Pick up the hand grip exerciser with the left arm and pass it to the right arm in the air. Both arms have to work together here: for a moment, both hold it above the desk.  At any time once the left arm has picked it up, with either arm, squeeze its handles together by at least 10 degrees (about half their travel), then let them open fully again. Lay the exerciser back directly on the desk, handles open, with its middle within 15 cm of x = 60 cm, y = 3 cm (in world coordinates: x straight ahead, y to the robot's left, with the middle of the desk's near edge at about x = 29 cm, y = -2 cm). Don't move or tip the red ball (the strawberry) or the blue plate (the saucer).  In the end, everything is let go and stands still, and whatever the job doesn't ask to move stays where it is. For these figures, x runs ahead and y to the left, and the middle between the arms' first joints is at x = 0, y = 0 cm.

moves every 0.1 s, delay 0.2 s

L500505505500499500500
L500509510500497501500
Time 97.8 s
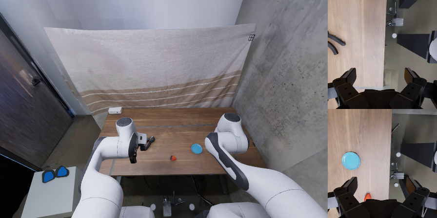C545 R578694348501600501502501400085e581610228 L454696344499600499503499400085e457609229

L500526529500493502500
L500538545500490504500
L499548556499488505500
L499548557499487505500
L499544556499487505500
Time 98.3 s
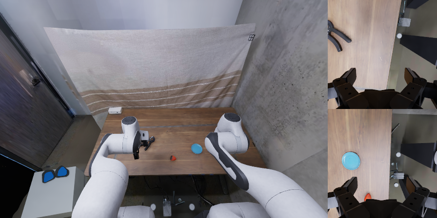C545 R578694348501600501502501400085e581610228 L454711360495600498518499402085e457605249

L499545555499488505500
L500546555499488505500
L499546556499487505500
L499543553498488504500
L500541551498489504500
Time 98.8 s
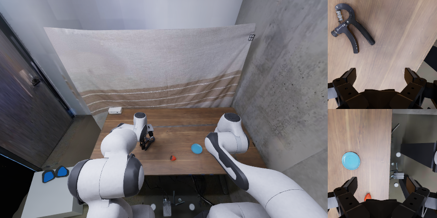C545 R578694348501600501502501400085e581610228 L453735387488599494541500409085e455607290

L500527534499492503500
L500514519499496502500
L499501504
L498499501
hold
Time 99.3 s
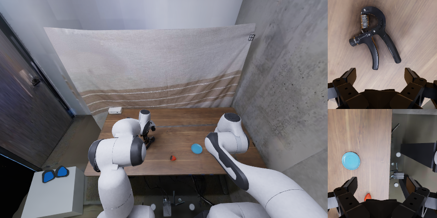C545 R578694348501600501502501400085e581610228 L453748403485599491551500414085e454618311

hold
L504501503
L508501506
L522501518
L533501527
L540504532
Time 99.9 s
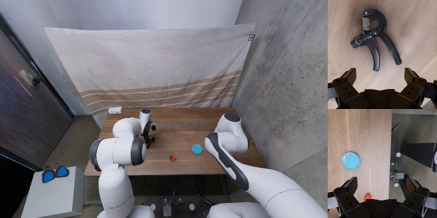C545 R578694348501600501502501400085e581610228 L457748405485599491551500414085e455620314

L537507530
L521516520
L508524510
L497530501500499500491
L495531500501499500491
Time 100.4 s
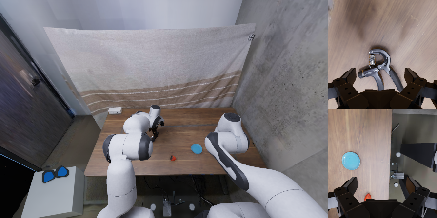C545 R578694348501600501502501400085e581610228 L472754417485598490551499414085e459629323

L496528498501500501494
L497527498
L498518499
L498510501
L498502501500499500460
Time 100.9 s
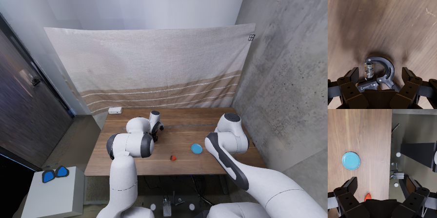C545 R578694348501600501502501400085e581610228 L470768416485598491552500414076e460635328

L500500501500500500460
L501500500500500500460
L501500500500500500460
L500500500500500500460
L500501500500500500460
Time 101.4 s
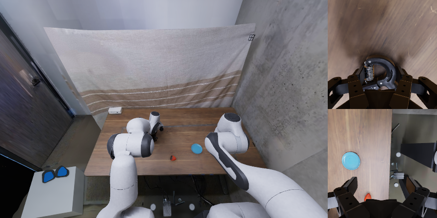C545 R578694348501600501502501400085e581610228 L469769416485598491552500414054e460636329

L500501500500500500460
L500496500
L500492500
L500475500
L501460499499499500490
L505451498499491499490
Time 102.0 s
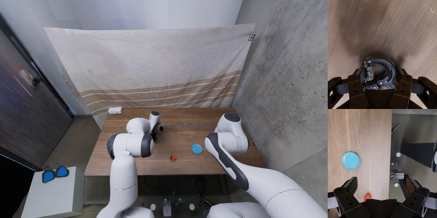C545 R578694348501600501502501400085e581610228 L469766417485598491552500415054e460634327

L510452497500483499490
L515464497500475500490
L519470496499470500490
R493505507500501502500 L520484497499468500490
R487509513500502504500 L519494498500468500490
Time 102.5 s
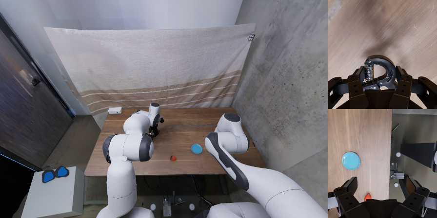C545 R578694348501600501502501400085e581609231 L475744416489598486579500439054e461626320

R471521530499505508500 L519501498500468500490
R460528541499508511500 L520501498500468500490
R453533549500508513500 L519498499500469500490
R454532548500508513500 L519497498499469500490
R454529546501508513500 L519498498500468500490
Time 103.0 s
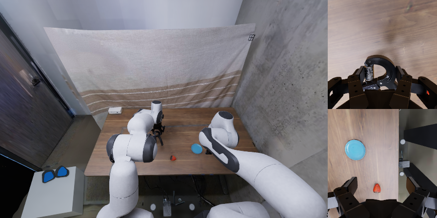C545 R563705363486599501491500400085e581604249 L485743415499598483600501495054e465627320

R453530547501508513500 L519499498500468500490
R453532547502508514500 L520500498500468500490
R454532547502508514500 L520499497500468500490
R455531548503508513500 L518498498501471500490
R454530548503507513500 L516498497501473500490
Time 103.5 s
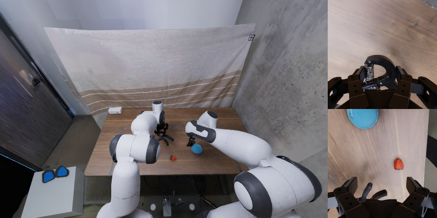C545 R539721386464593508476498403085e576604280 L495743414508598484585501553054e468626319

R463524538503506510500 L509499498500483500490
R474518528502504508500 L505499499500493499490
R489505512502502504500 L501498500
R496500504
hold
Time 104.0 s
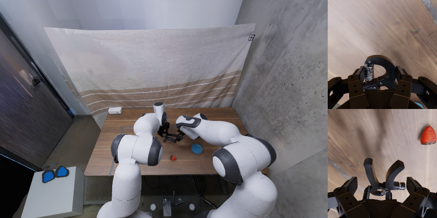C545 R522732403450585515467497406085e570611300 L500743413513598487567501574054e470625317

hold
hold
hold
hold
hold
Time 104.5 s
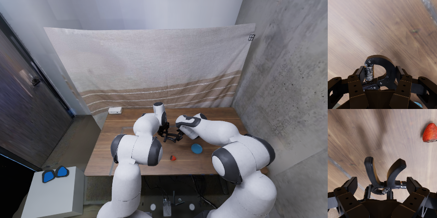C545 R523732403450585515467498406085e569612301 L500742413513598487567501574054e470625317

hold
R498502500
R496504500499500499500
R491512502
R487518504
R486522506
R487521506
R492513505500500500495
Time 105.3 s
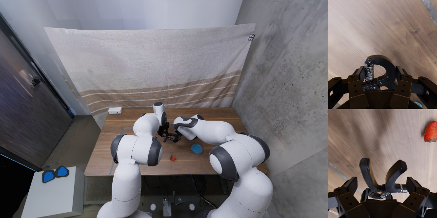C545 R518739403451586514467497406085e568614305 L500742413513598487567501574054e470625317

R495507503500500500495
R499501502500498500484
R501499502500497500488
R504499503499494500480
R505498504499491500489
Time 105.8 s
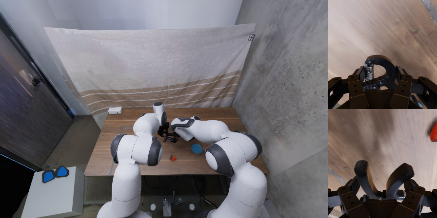C545 R516742405451586514469497405067e566616309 L500742413513598487568501574054e470625317

R506499504499491500483
R504500503499493500492
R503501502500496500493
hold
hold
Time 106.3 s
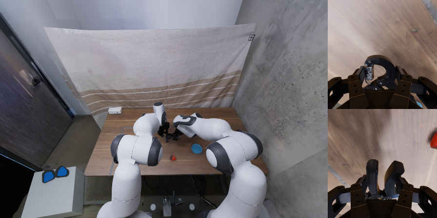C545 R518741406449586507481497402049e568617310 L500742413513598487567501574053e470625317

hold
hold
hold
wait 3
R499502498500503500510
R498503496500507500510
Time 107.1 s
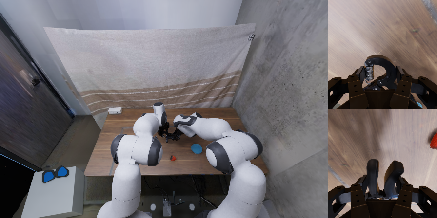C545 R518741406449586507481497402049e568617310 L500742413513598487567501574053e470625317

R496504495501509499518
R496503496501510499511
R498500498501507499518
R501498499501504499510
R502488500500502500508
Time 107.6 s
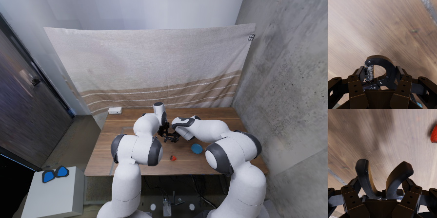C545 R516743405450586513470497405072e567616309 L500742413513598487568500574053e470625317

R498478501 L503501499
R498473503 L504501499
R500476503 L502501500
R504485506500498499472
R507489510500497500472
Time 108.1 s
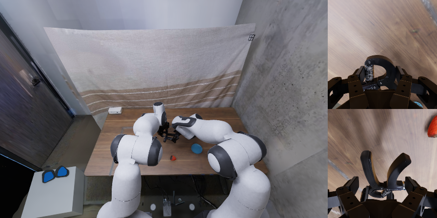C545 R517735405451586514468497405080e568614306 L500742413513598487568501574053e470625317

R508495513499497500460
R509500513499497500467
R504507509500498500477
R501511505501499501487
R498512502
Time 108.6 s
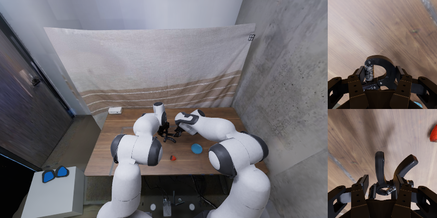C545 R522734410450586510474497403037e569615307 L500742413513598487567501574053e470625317

R497511502
R497507502
R497505502
R498501502
R497499502
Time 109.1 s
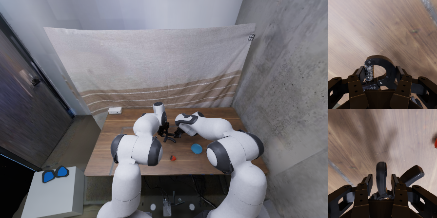C545 R522740410450586510475497403034e569617311 L500742413513598487567501574053e470625317

R497498503500501500466
R497498503500501500466
R497498502500501500469
R498498502500500500479
R498498501500500500482
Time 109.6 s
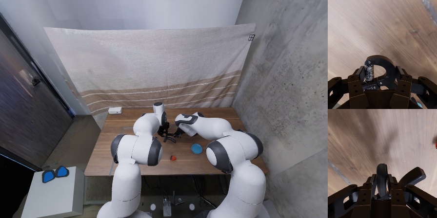C545 R522741410450586510475497403018e568618311 L500742413513598487567501574053e470625317

R498498501500500500482
R498498500500501500482
R498498500
R498498500
hold
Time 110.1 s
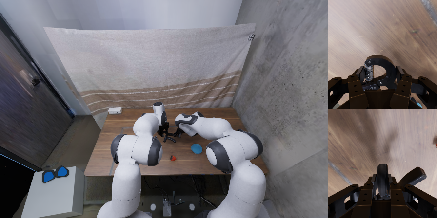C545 R522741410450586510475497403018e568618311 L499742414513598488568500574053e470625317

hold
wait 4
L501500499500500501524
L501500499500500501524
L502500499500500500524
R502502500 L499499501500500500518
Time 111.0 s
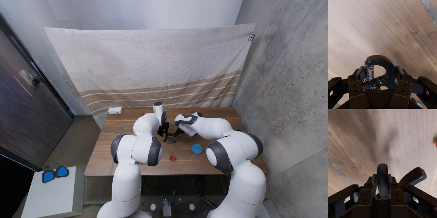C545 R521740410450586511474497404018e568618311 L500742413512598487567501574060e470625317

R506505500 L494488504500500500509
R504504501 L494478503
R501515500 L487468501500500500507
R500527500 L477467498500500500507
R501545500500500499490 L467478495
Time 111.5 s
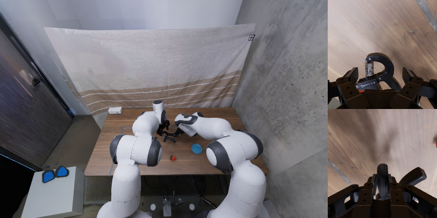C545 R522741410450586510474497403018e568620313 L498735414513598488567500574080e469623315

R501551501 L466487493
R500542502501501499490 L478496494
R500532502 L488497496
R500516502 L497498498
R500510501 L498499499
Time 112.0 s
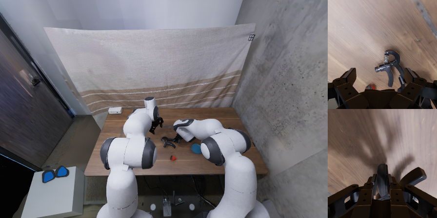C545 R522763409452587511473497404018e566628322 L485728412513598488567500574085e464618311

R501505502
R500503501
R500501501500500500517
R500500501500500500517
R500500501500500500517
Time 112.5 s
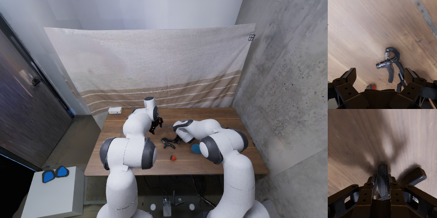C545 R522766409452587511473497404018e566630324 L485728412513598488567500574085e464618310

R500501500500500500509
hold
hold
hold
hold
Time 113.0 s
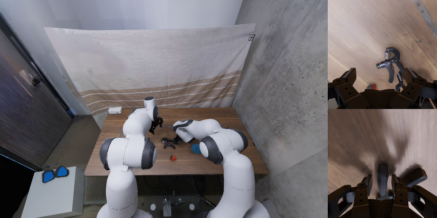C545 R522766410452587511473497404034e566630324 L485728412513598488567500574085e464618310

R500493500
R500487500
R503465499
R505449497
R511444495499500499540
R515453493499499499540
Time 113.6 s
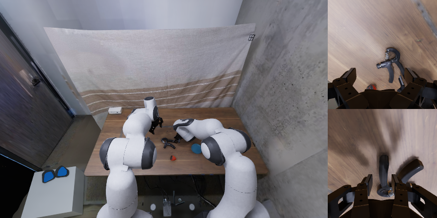C545 R523754410451587512473498404034e568625319 L485727412513598488567500574085e464618310

R513477494499499499540
R508489497499500500538
R502498498499500500528
R501499498499500499519
R501499499500500499510
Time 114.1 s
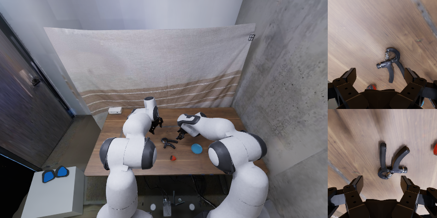C545 R527740409451587511474497403075e570616310 L485727412513598488567500574085e464618310

hold
hold
hold
hold
hold
hold
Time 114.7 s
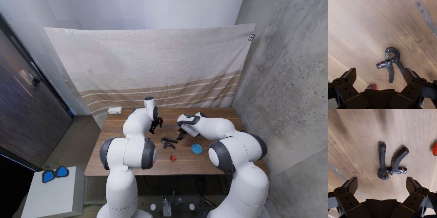C545 R527740409452587511474497403084e570616309 L485727412513598488567500574085e464618310

hold
hold
hold
hold
hold
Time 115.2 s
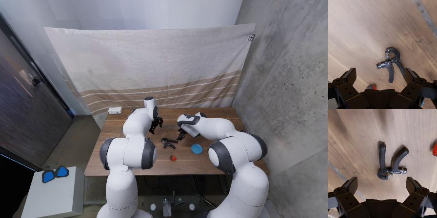C545 R527740409452587511474498403084e570616309 L485727412513598488567500574085e464618310

hold
hold
hold
hold
hold
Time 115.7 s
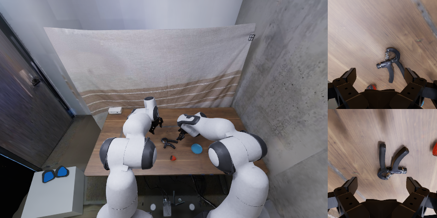C545 R527740409452587511474498403084e570616309 L485727412513598488567500574085e464618310

hold
hold
hold
hold
hold
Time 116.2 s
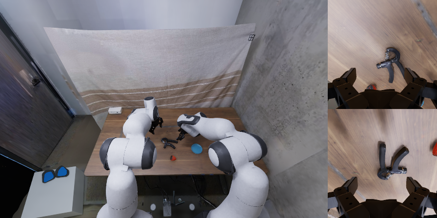C545 R527740409452587511474498403084e570616309 L485727412513598488567500574085e464618310

done
